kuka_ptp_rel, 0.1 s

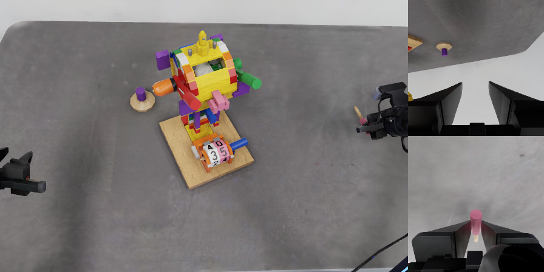R joints -24 110 74 -28 -18 -33, 425 -432 54, 48 12 -87, -23 97 1, 14. L joints 8 36 45 -42 7 15, 244 310 227, 81 -1 -58, 11 98 14, 36. Camera 8 -2 700, 51 -2 -86, 0 -100 2

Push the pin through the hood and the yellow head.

R: PTP_REL {A1 1.11, A2 -1.53, A3 -0.93, A4 1.11, A5 -1.20, A6 -2.11}
R: GRIP(0.0)
L: GRIP(36.5)
